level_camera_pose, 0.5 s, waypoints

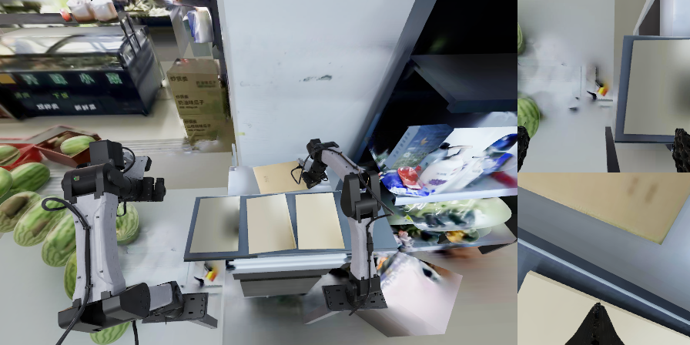R 236 825 576, -10 100 1, 87 8 48, 0. L -339 559 368, -3 88 48, 100 1 4, 94. Camera 885, 0 78 62, 100 0 0
R559706394490600501587508548000 L415640342497588548600501504094

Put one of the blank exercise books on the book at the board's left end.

R559712395490600501587508549000
